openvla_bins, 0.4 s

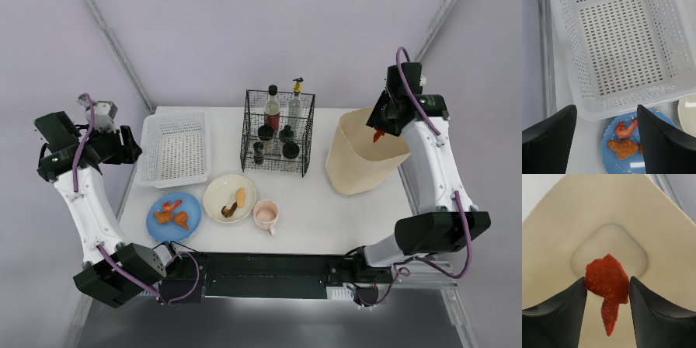R 369 -149 712, 36 -20 91, 87 42 -26, 38. L -389 -75 686, 8 -42 90, 100 7 -6, 56. Camera 837, -1 -51 -86

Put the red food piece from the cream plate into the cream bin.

130 162 186 111 121 134 0 128 128 128 128 128 128 165
